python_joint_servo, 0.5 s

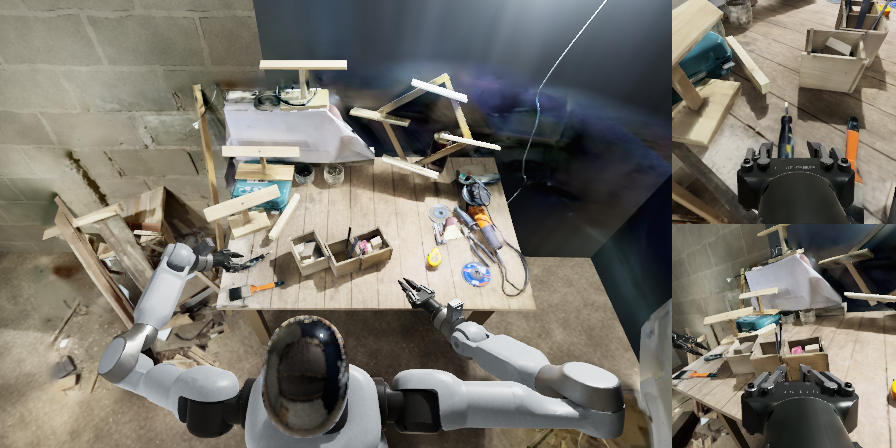R joints -63 -11 -21 122 85 26 -7, 427 -270 190, 79 53 -32, 48 -85 -21, 21. L joints 38 -31 2 -76 -25 26 56, 575 311 59, 39 -54 -74, -81 -58 0, 53. Camera -146 -48 1369, 56 0 -83, 0 -100 0
right.servo_j([-1.102, -0.194, -0.364, 2.124, 1.480, 0.447, -0.126])
right.gripper.move(0.021)
left.servo_j([0.669, -0.545, 0.042, -1.321, -0.433, 0.456, 0.974])
left.gripper.move(0.053)

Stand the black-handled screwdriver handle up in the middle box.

right.servo_j([-1.099, -0.194, -0.366, 2.122, 1.480, 0.448, -0.126])
left.servo_j([0.650, -0.586, 0.068, -1.253, -0.404, 0.410, 0.982])
left.gripper.move(0.052)
